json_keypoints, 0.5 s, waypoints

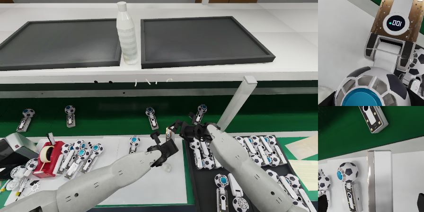R 546 -30 168, 39 61 -69, -13 -70 -70, 89. L 458 7 138, 48 -32 -82, 32 -80 51, 64. Base. Camera 160 59 862, 63 0 -78, 0 -100 0
{"right": {"points": [498.3, -103.3, 250.4, 552.6, 8.4, 206.3, 538.5, -68.1, 130.0]}, "left": {"points": [400.7, 46.1, 236.0, 471.5, -26.4, 159.4, 444.6, 40.8, 116.9]}, "base": [0.0, 0.0, 0.000]}

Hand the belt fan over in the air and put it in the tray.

{"right": {"points": [506.9, -91.8, 230.2, 561.1, 13.5, 179.9, 547.4, -51.5, 114.9]}, "left": {"points": [400.7, 46.2, 236.0, 464.7, -9.9, 148.8, 451.0, 24.3, 127.2]}, "base": [0.0, -0.3, 0.000]}
